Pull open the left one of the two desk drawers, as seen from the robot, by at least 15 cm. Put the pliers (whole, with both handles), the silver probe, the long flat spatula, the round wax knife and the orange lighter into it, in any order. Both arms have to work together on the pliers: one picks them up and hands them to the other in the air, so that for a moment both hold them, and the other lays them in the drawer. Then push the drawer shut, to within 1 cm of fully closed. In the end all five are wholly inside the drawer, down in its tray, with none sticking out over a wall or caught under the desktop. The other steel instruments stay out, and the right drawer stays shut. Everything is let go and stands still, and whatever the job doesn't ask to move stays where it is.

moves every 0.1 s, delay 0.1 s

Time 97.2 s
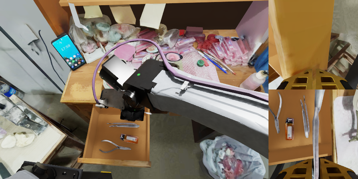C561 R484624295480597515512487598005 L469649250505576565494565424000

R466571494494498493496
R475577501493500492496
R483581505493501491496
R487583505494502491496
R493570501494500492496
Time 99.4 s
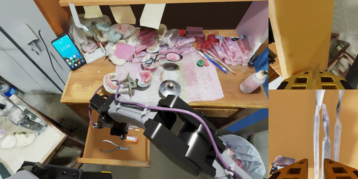C561 R477669294499600500508500600015 L469649250505576565494565424000

R502507498
R502507498
R502507498
R502507498
R502507498
R502507498
R502507498
R502507498
R502507498
R502507498
R503507498
R503507497
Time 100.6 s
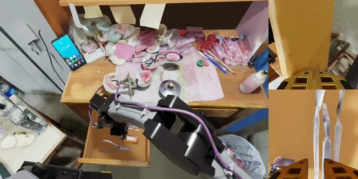C561 R476669294499600500508500600015 L469649250505576565494565424000

R503506498
R501477497502500502500
R500447495504499506500
R501422494507499510500
R497399497509499514500
R497389504512500517500
R507395505511502517500
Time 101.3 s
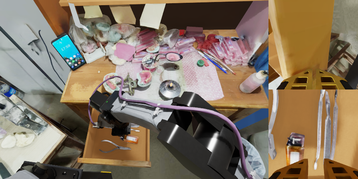C561 R478649293491599506508495600015 L469649250505576565494565424000

R534420499507505510536
R553439495504507506536
R569452496503510504519
R575455498503512504500
R575454498505514506500
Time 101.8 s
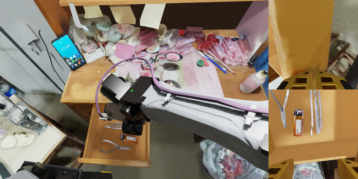C561 R497629290487599511517492598050 L469649250505576565494565424000

R573455497507514507500
R550466497506510506500
R525477498505505505500
R507487499503501503500
R504492498
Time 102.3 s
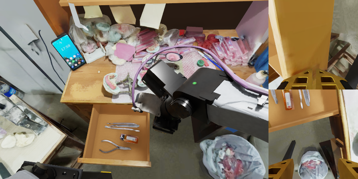C561 R514619290484597516530489595050 L469649250505576565494565424000

R501491498502500502500
R499491498502499502500
R500491498502499502500
R500491499503500502500
R501491499503500502500
R501491499502500502500
R501491499502500502500
R501491499502500502500
R501491499503500502500
R501491499503500502500
R501491499502500502500
R501491499502500502500
R501491499502500502500
R501491499503500502500
R501491499503500502500
R501491499502500502500 L507500508500501496500
R501491499502500502500 L514499515501502492500
R501491499502500502500 L521500519500502489500
R501491499502500502500 L528500517498502485500
R500491499503500502500 L529497527497502485500
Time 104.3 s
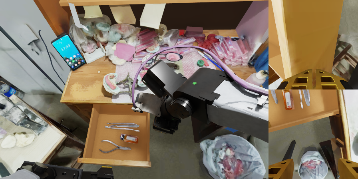C561 R514619290484597517530489595050 L470650255507576565498565424000

R500492499502500502500 L525494540498502487500
R501494499 L520491554502502490500
R501495499 L518489561505503493500
R501495499 L517494557504507496500
R501495499 L517499554501509499500
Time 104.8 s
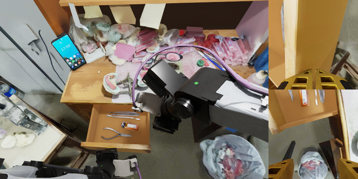C561 R514618290484597517530488595050 L473650273509578561506561421000

R501495499 L519496559502509499500
R501495499 L522492565503509497500
R501495499 L516492563505509500500
R501497499 L511494559506509503500
R501500498 L515493546506509501500
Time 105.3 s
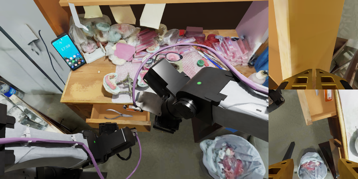C561 R514616290482597519530487595050 L471651295504580560499560420000

R502502498 L519491537505508498500
R502502498 L522490530505506495500
R501502498 L523490529505505493500
R501502499 L522490530506504493500
R501502499 L520490531506503493500
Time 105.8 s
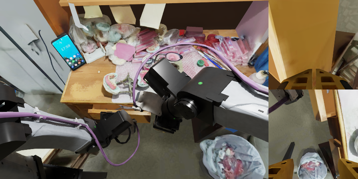C561 R514616290482597519530487595050 L470652303502580560491560420000

R501502499 L520489526506502492500
R501502499 L521489521506502491500
R501502499 L520489517505502491500
R501502499 L520490516505502491500
R501501499 L516490514506500493500
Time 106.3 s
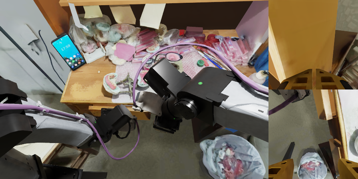C561 R514617290482597518530487595050 L470652305501580560490560420000

L512490512506499494500
L512490513506499494500
L512490513506499494500
L512490513506499494500
L512490513506499494500
L512490513506499494500
L512490513506499494500
L512491512506499494500
L512491512506499494500
L511491511505499495500
L511492511505499495500
